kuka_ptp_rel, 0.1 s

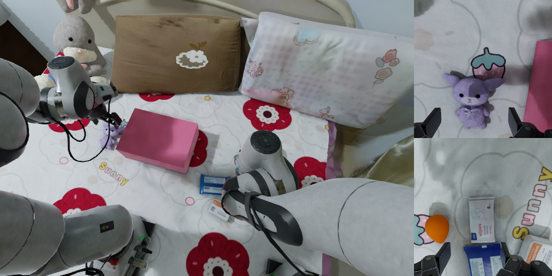R joints 20 -1 19 -157 5 154 121, 294 -62 87, -6 -1 -100, -100 -5 6, 70. L joints 32 6 -1 -146 9 149 19, 377 541 86, -7 5 -100, 5 -100 -5, 89. Camera 104 23 867, 39 10 -92, 26 -97 0

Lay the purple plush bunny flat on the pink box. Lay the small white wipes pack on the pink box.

R: PTP_REL {A1 -0.01, A2 -0.01, A3 0.02, A4 0.02, A5 0.22, A6 -0.04, A7 -0.24}
R: GRIP(69.6)
L: PTP_REL {A1 -0.03, A2 0.00, A3 0.05, A4 -0.12, A5 0.30, A6 0.22, A7 -0.31}
L: GRIP(89.6)
